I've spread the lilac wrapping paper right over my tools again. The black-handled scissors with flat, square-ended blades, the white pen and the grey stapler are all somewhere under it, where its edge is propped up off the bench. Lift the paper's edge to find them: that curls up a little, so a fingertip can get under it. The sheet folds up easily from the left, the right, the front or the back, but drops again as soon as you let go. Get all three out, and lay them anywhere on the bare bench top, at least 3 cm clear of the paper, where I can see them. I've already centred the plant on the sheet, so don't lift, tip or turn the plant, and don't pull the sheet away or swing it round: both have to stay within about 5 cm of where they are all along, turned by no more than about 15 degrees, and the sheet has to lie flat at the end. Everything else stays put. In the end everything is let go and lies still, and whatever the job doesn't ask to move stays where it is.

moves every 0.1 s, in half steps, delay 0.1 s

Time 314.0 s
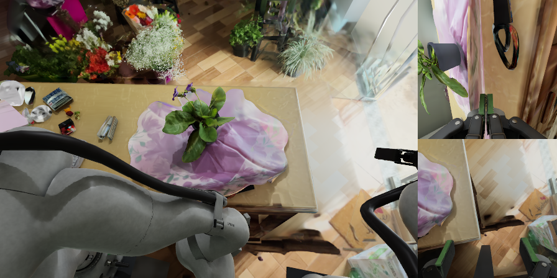C561 R619640316510587548598499482085e578598171 L502712311497559581501581441000e432578270

L496446586516502500500
L495460594506502501500
L494466598498502500500
L497528576486502498500
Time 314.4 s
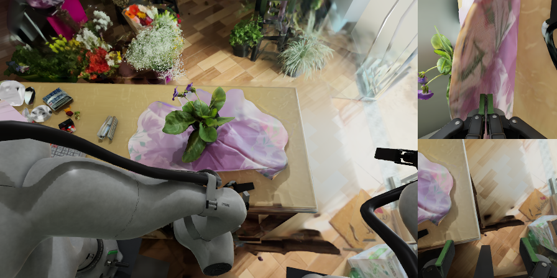C561 R619640316510587548598499482085e578598171 L501702330496551586501586449000e428577272

L500582550482502498500
L502634518464500500500
L505640509450500498500
L516576480436500494500
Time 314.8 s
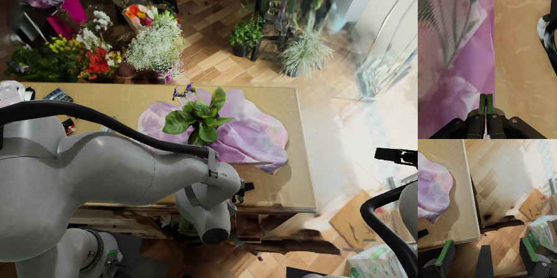C561 R619640316510587548598499482085e578598171 L500720337496567574501574433000e433580281

L522520450434500496500
L542490436436502498540
L522498464460500501540
L523516477460500501540
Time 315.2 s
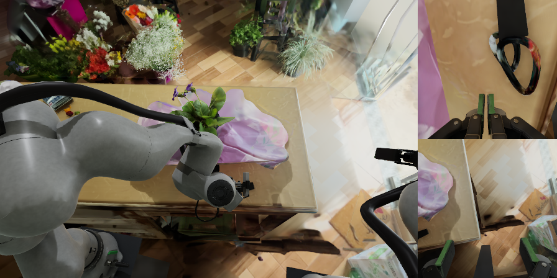C561 R619640316510587548598499482085e578598171 L505727329498592538503538408008e431581287

L523510479470500498540
L538512470456500497539
L542520467448500498531
L535518474460500497522
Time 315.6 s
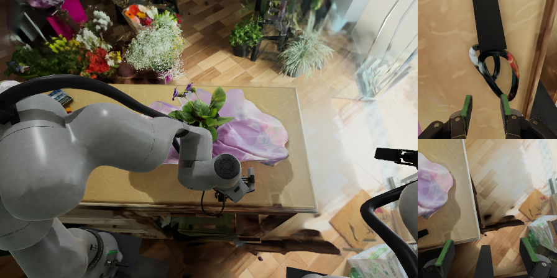C561 R619640316510587548598499482085e578598171 L511730324499599512503512401043e432583293

L512504497486502498513
L498492498504502500505
L499492494
hold
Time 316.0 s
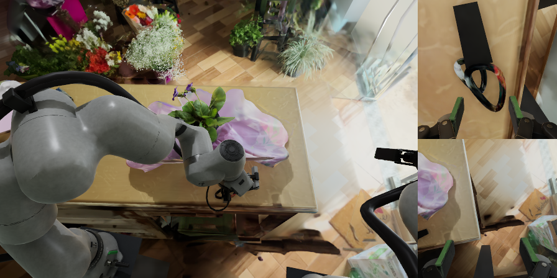C561 R619640316510587548598499482085e578598171 L514731322499600500503500400061e433586298

L500498504
hold
hold
hold
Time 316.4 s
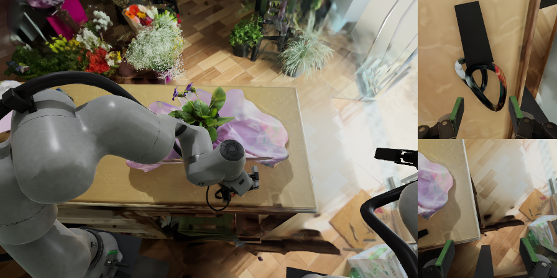C561 R619640316510587548598499482085e578598171 L514731322499600500503500400061e434587299

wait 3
L526504505500494500500
L553506510500488500500
L545508507500492500500
L535508508500494500500
L531504510500492500500
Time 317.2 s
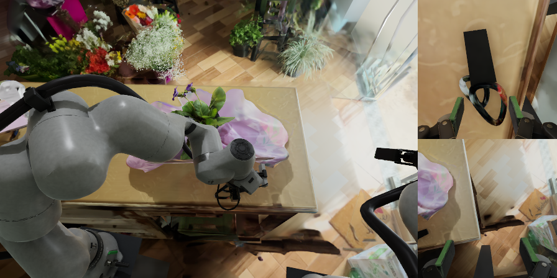C561 R619640316510587548598499482085e578598171 L522732323500600500509500400061e437590301

L543504511500492500500
L528508501
L520506504500496500500
L515504506500494500500
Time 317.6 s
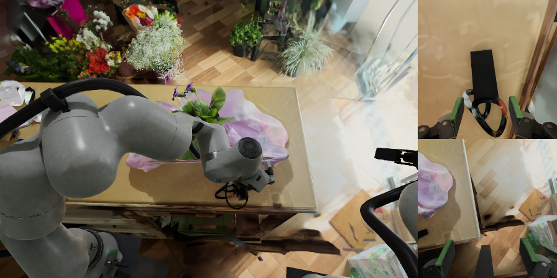C561 R619640316510587548598499482085e578598171 L528732325500600500513500401061e440592302

L522504505
L520506502500496502500
L518504504
L516504504
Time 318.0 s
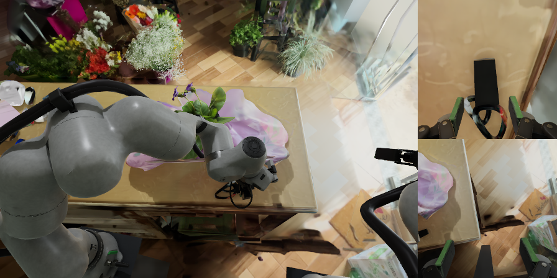C561 R619640316510587548598499482085e578598171 L531733325500600500516500401061e442594303

L516504504500496500500
L514504504
L508502501
hold
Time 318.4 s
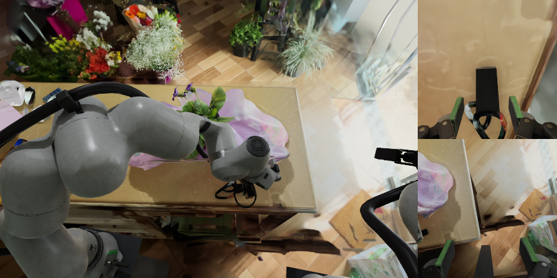C561 R619640316510587548598499482085e578598171 L534733326501600500518500402061e443595303

hold
hold
L500516502
L500528502500498502500
L502526500
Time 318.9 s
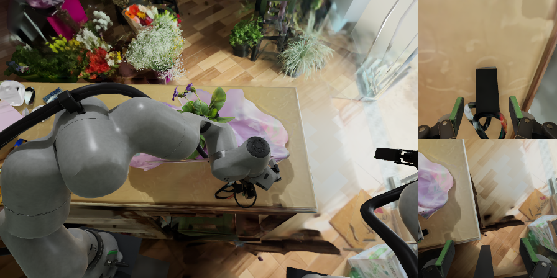C561 R619640316510587548598499482085e578598171 L533734326500600500519500402061e444596303

L504516500
L502508502
L500510502
L502510500
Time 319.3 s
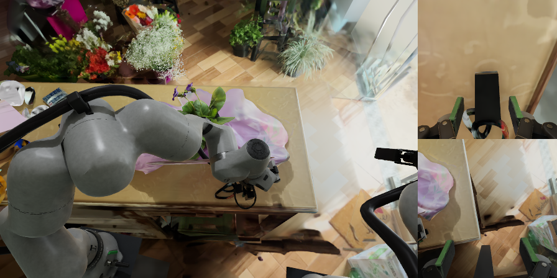C561 R619640316510587548598499482085e578598171 L533738326499600500519500402061e446598304

L502506500500500500460
L502502500500500500460
L502502500500500500460
L502502500500500500460
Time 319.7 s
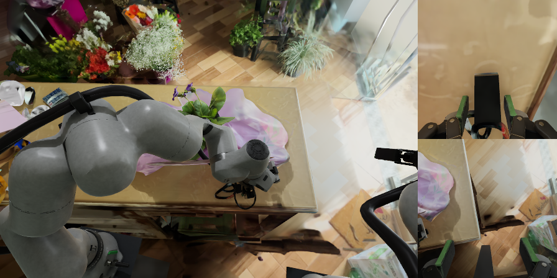C561 R619640316510587548598499482085e578598171 L533739326499600500519500402044e446598304

L502502500500500500461
L500502500500500500465
L500502500500500500465
L500502500500500500465
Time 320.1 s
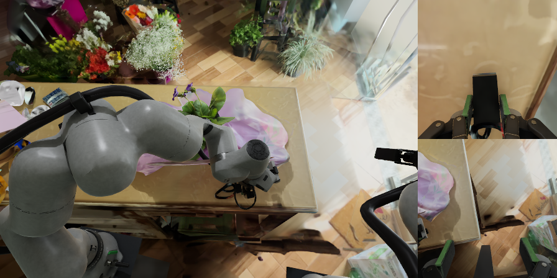C561 R619640316510587548598499482085e578598171 L534739326499600500519500402036e446598304

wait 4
L501486494
L501470488
L499470490
L495482495
L496498500
